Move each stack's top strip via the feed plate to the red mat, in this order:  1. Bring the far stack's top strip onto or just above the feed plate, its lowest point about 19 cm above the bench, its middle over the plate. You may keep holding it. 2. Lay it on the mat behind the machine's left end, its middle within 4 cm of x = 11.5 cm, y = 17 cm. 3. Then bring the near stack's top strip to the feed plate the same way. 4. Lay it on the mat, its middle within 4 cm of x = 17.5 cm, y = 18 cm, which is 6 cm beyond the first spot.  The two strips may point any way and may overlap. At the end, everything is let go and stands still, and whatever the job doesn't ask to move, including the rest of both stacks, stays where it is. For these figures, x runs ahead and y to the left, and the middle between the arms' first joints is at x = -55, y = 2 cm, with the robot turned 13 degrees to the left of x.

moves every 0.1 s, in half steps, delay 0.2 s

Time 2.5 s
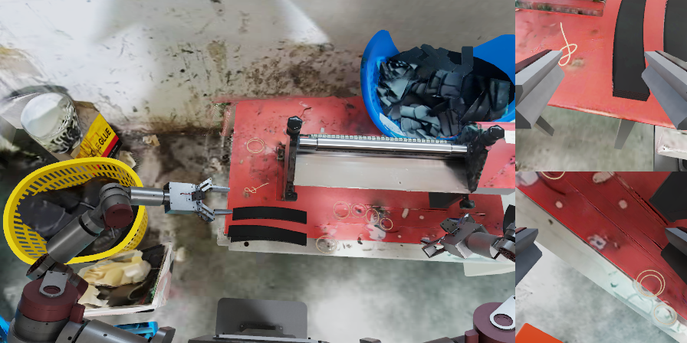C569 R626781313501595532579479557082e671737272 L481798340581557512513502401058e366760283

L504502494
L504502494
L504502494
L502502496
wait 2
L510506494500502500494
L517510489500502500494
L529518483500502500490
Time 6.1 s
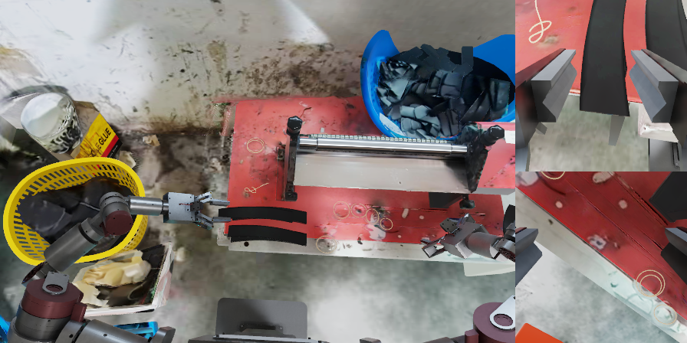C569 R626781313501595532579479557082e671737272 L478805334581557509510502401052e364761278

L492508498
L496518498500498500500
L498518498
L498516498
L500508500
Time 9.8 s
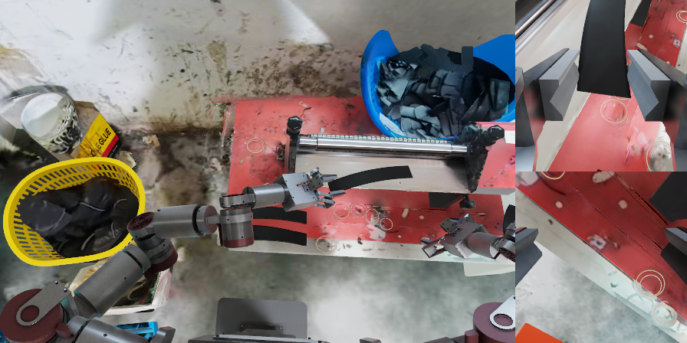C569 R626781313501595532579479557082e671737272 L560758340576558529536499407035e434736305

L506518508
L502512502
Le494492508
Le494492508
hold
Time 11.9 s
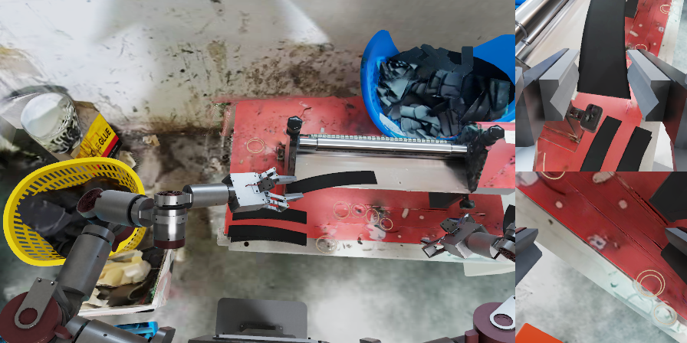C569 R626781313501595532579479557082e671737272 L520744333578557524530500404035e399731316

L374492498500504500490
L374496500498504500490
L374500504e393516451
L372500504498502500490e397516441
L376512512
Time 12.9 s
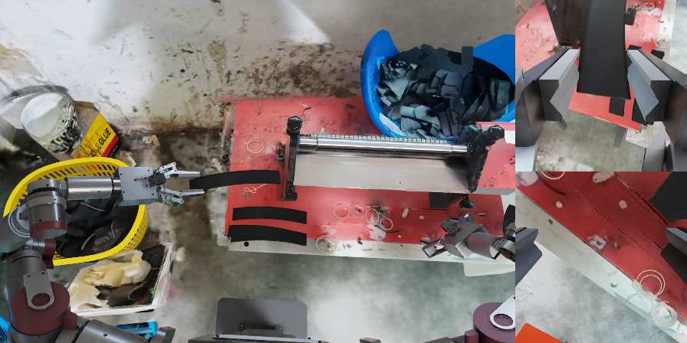C569 R626781313501595532579479557082e671737272 L460748339579557524529501404036e351738293

L500584582498470500490
L516586585498468500490
L532582583500472500490
L540584580500474502490
L556578575500476502490e593560513
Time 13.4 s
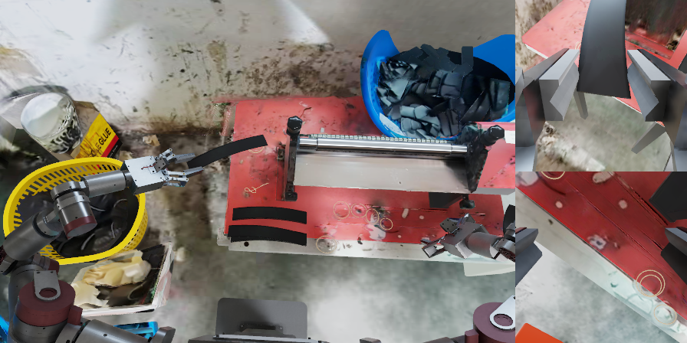C569 R626781313501595532579479557082e671737272 L459768363568557546556500417036e356748288

L566572571500478500490e601554513
L581568562500484500490
L593564556500488500490
L599560549500492500490
L602560543500494500490
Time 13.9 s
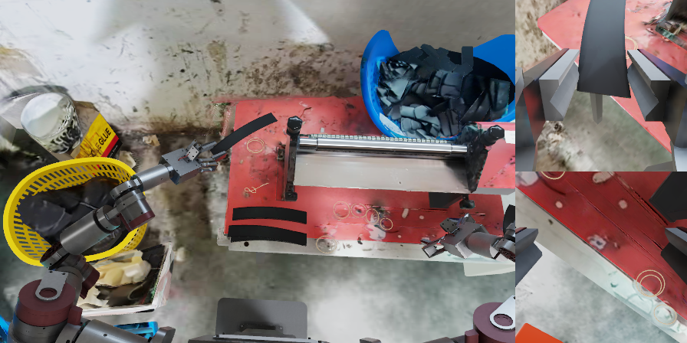C569 R626781313501595532579479557082e671737272 L476789382557558558571500430036e379759292

L586560534
L571560525500498500490
L543552516
L524538507
L512528501
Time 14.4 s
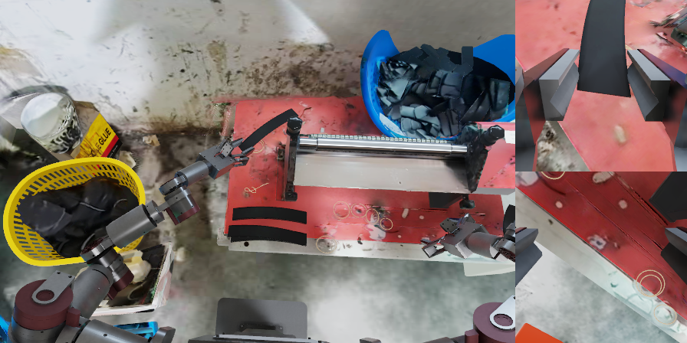C569 R626781313501595532579479557082e671737272 L495805391554559560574500432036e399761294

L506522500
L504510500
hold
hold
hold
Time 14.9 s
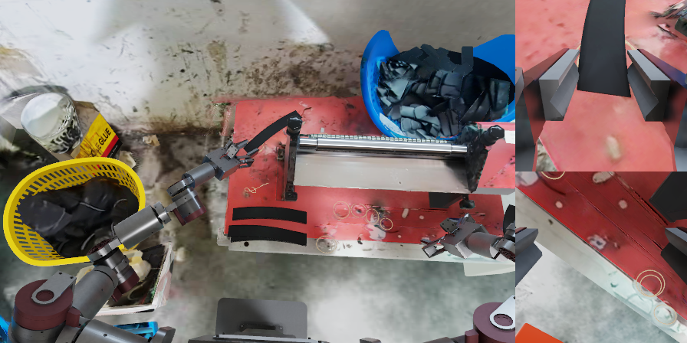C569 R626781313501595532579479557082e671737272 L496809392554559560574501432036e402762294

L500500498500498500514
L500498500500498500512
L498490494500500500509
L494482490
L481470473500506500500
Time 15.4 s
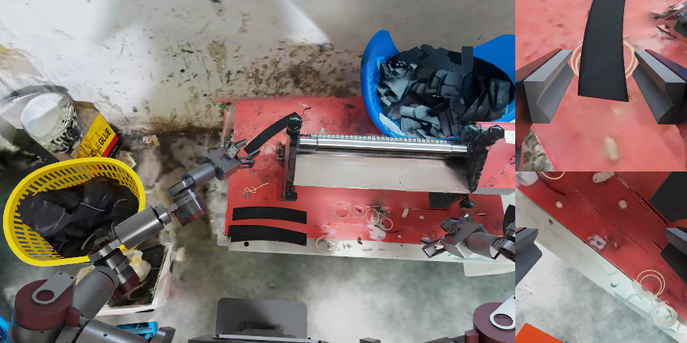C569 R626781313501595532579479557082e671737272 L497808391555558560574501432046e400762293

L466462458500512500500
L449462436500520498506
L438466417500526498506
L431478407500530500506
L437482401500534500500
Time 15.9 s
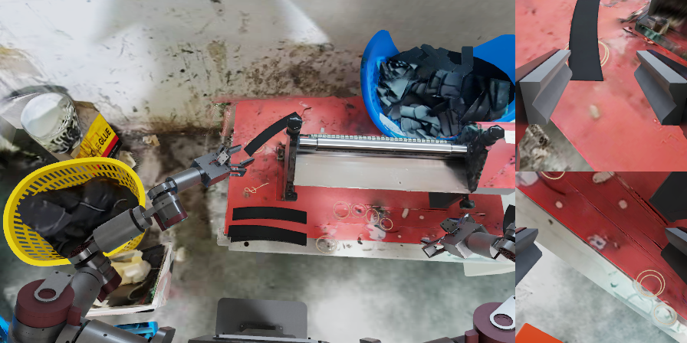C569 R626781313501595532579479557082e671737272 L489798377565557551562500421051e384761291

L449486394498534500500
L461492392498534502500
L476496387500538502500
L486500385500538500500
L495502396498532500500
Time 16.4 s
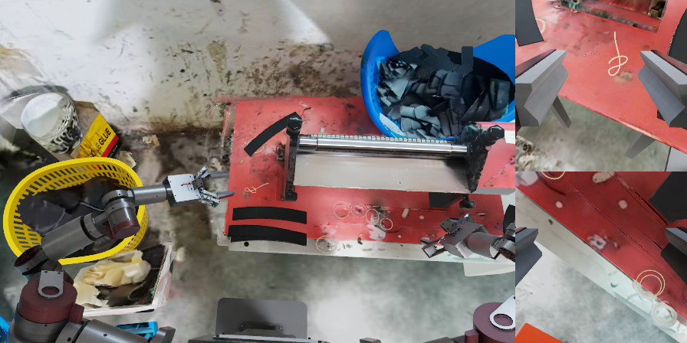C569 R626781313501595532579479557082e671737272 L479794347578557526530502405053e360753287

L499504404498528500500
L503506430500522500500
L502510452498514502500
L509518472498506502500
L511526485
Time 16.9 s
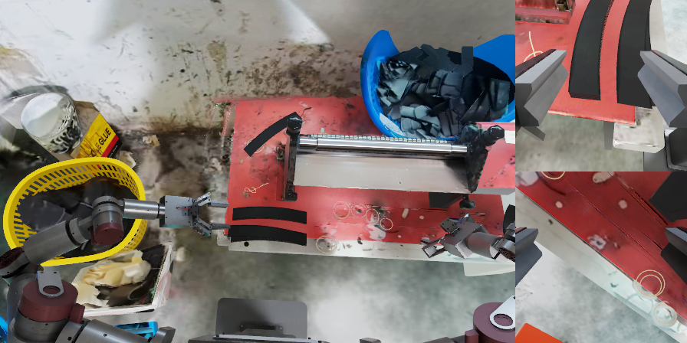C569 R626781313501595532579479557082e671737272 L479794326582557506506502400053e353749285

L511526487
L509524490
L506512494
L502504498
hold
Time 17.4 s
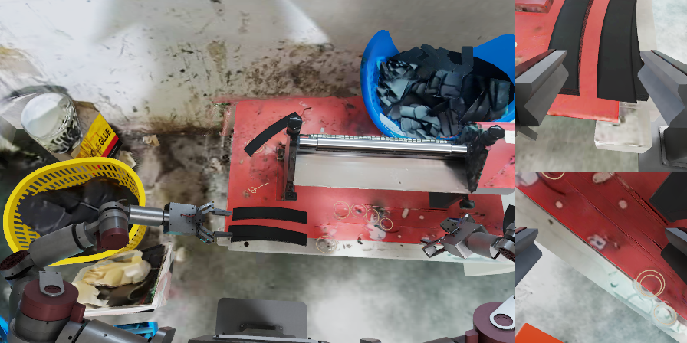C569 R626781313501595532579479557082e671737272 L482800322582557505505502400053e355751283

hold
L502510496500498500496
L502522492
L507532488
L513534487
L511524489
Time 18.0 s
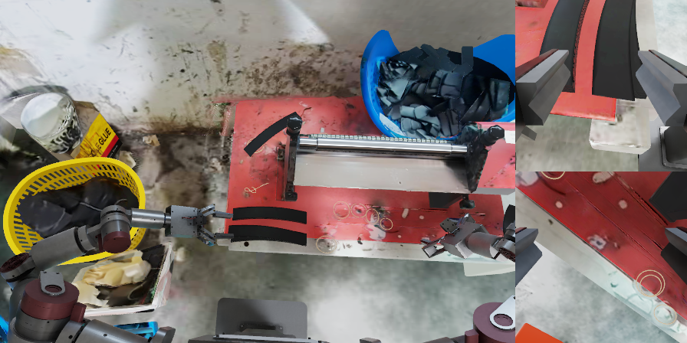C569 R626781313501595532579479557082e671737272 L482804321582557506506502400050e355752282

L506514492
L502506496
hold
hold
hold
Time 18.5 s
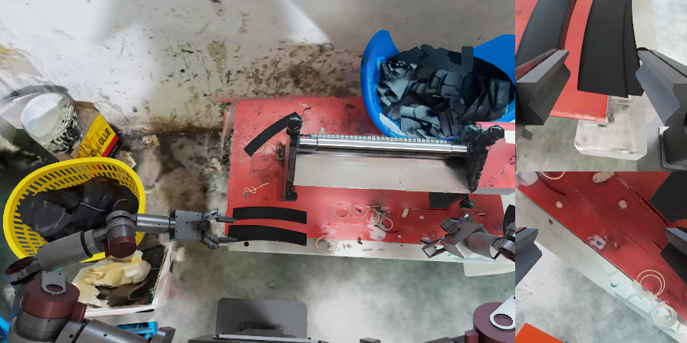C569 R626781313501595532579479557082e671737272 L484807319582557506506502400050e357754281

L500500500500500500479
L500500500500500500479
L500502500500500500488
L500500500500500500494
L500500500500500500494
L500500500500500500494
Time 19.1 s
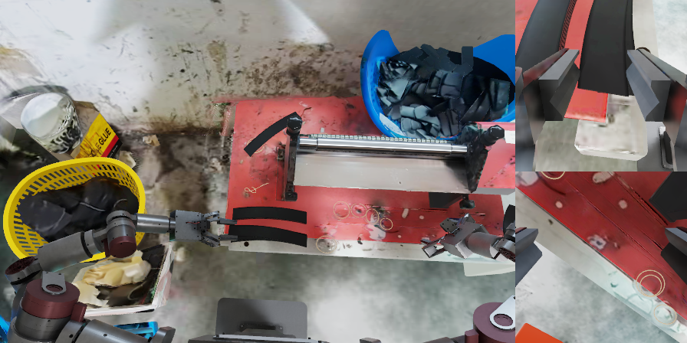C569 R626781313501595532579479557082e671737272 L484807320582557506506502400036e357754281

L500494500500500500504
L500490500
L492488502
L486486503
L478492503
L470498503
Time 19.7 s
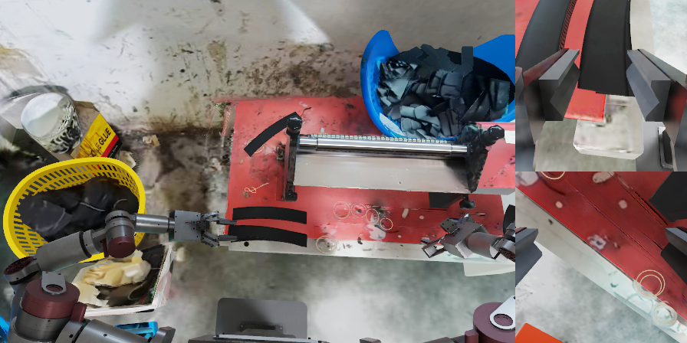C569 R626781313501595532579479557082e671737272 L483805319582557505506501400036e355754280

L474500505
L482502503
L492502500500500500519
L498502500500500500519
L502510500500500500513
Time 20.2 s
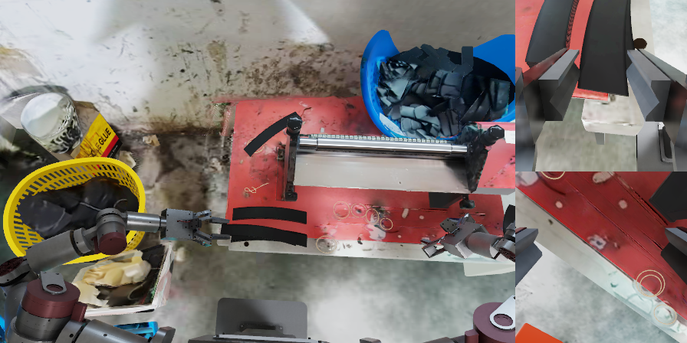C569 R626781313501595532579479557082e671737272 L478805320582557505505502400041e352751280

L506516500
L506518498
L506518498
L504510500
hold
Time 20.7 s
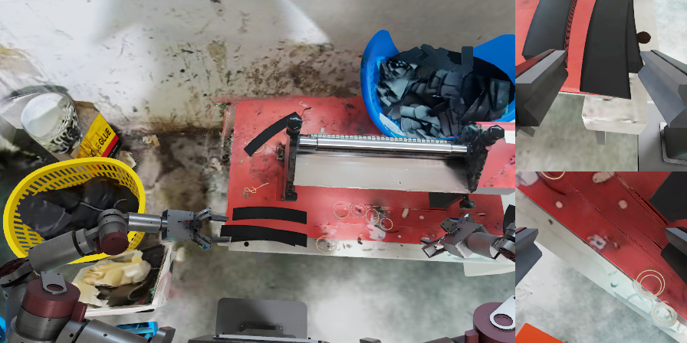C569 R626781313501595532579479557082e671737272 L479808320582557506505502400053e353752279

hold
hold
L500500500500502500467
L500500500500502500467
L500500500500500500478
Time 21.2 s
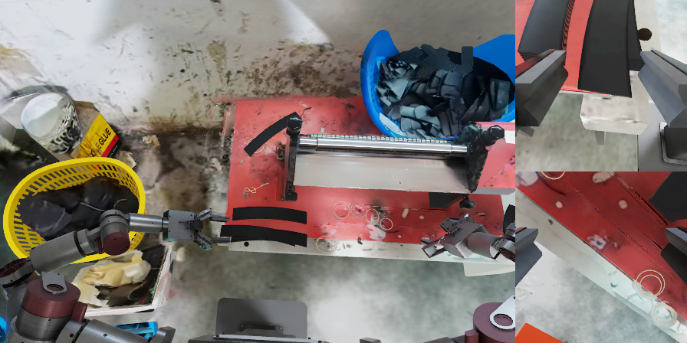C569 R626781313501595532579479557082e671737272 L479809320582557505505502400042e353752279

L500500500500500500485
L500500500500500500485
L500500500500500500485
L502490500
L504478500
L518458497
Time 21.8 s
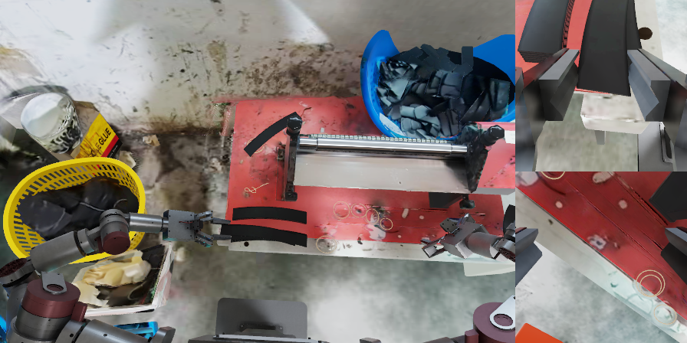C569 R626781313501595532579479557082e671737272 L479809320582557505505501400036e354753280

L532442494500498500490
L556428493502496500490
L578422490502496500490
L591420487504496500490
L597420487504496498490
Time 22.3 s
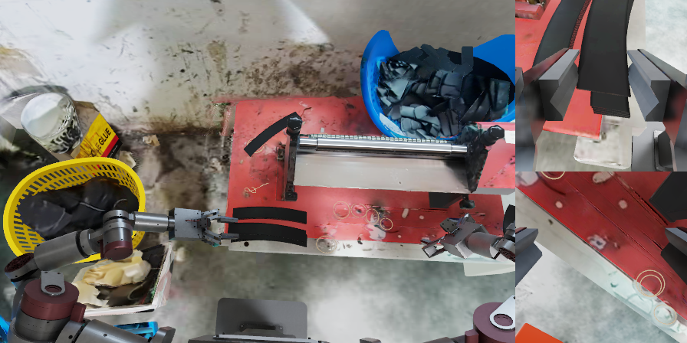C569 R626781313501595532579479557082e671737272 L490794318581558507509499400036e362754285

L598418491504496498490
L596418495502494498490
L596412501504492498490
L596408501504492498490
L597416515504490498490
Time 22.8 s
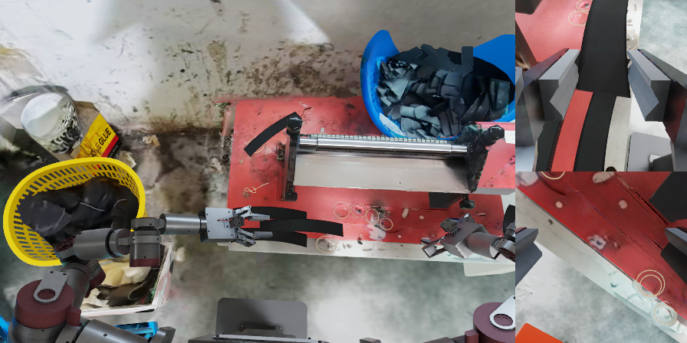C569 R626781313501595532579479557082e671737272 L514774316581558513517499401036e389756297

L599422525502488500490
L600438541502488500490
L603448553504490500490
L597468563502490500490
L594480569500490500490
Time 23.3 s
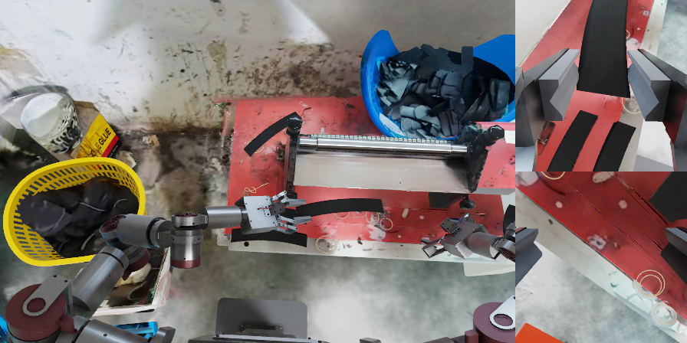C569 R626781313501595532579479557082e671737272 L538758326578558523529500404036e417745306

L583498568500490500490e557438511
L577502558502492500490e548438508
L552512543502494500490
L535518524
L519522511
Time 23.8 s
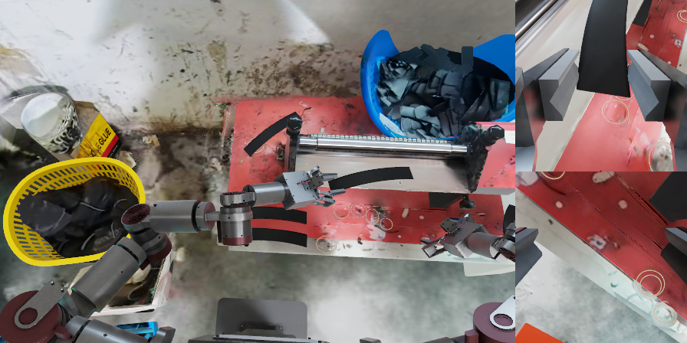C569 R626781313501595532579479557082e671737272 L559758343575558530537500407036e432732308

L508520504500498500490e496486508
L502512500e493484512
L498502504
hold
hold
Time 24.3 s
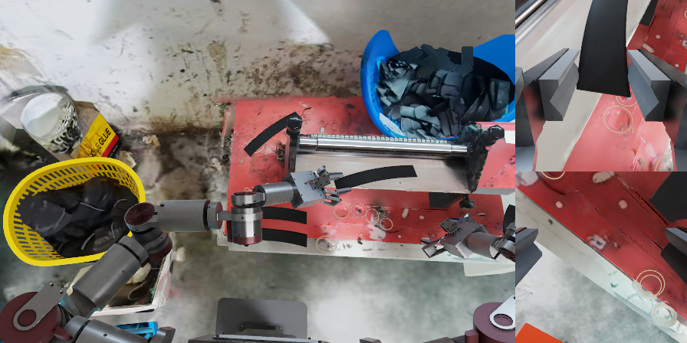C569 R626781313501595532579479557082e671737272 L561763344575559530538500407036e434730308

hold
L496488498
L492478496
L465466490
L443454483500502500490e446482535
L413456482500504500490e418486540
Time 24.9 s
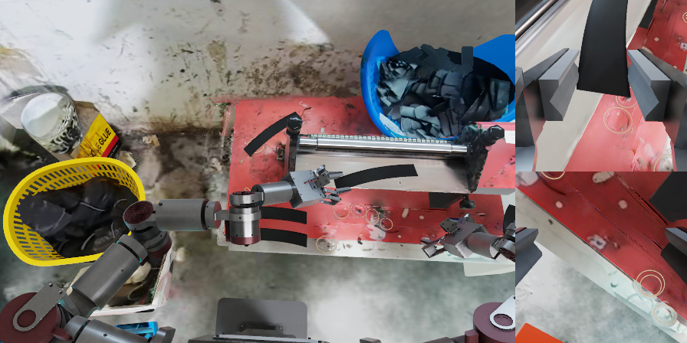C569 R626781313501595532579479557082e671737272 L559759342575559530537500407036e429729311

L389456483502506500490
L379466484502504498490
L377472484502504498490
L375478486500504500490
L373482488500504500490
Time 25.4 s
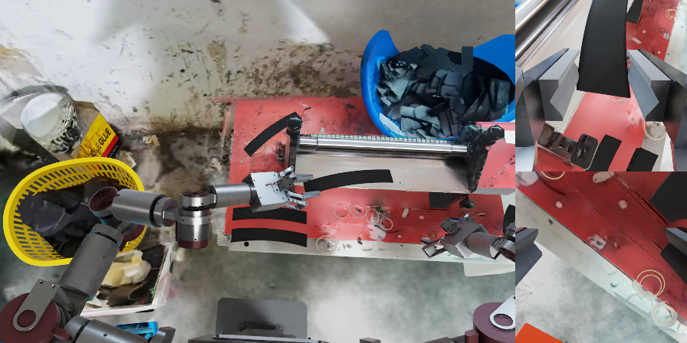C569 R626781313501595532579479557082e671737272 L532747335578557526532501405036e407728317

L372484494500504500490
L370490496500504500490
L370494500500504500490
L370496502498504500490
L368502504e387514441
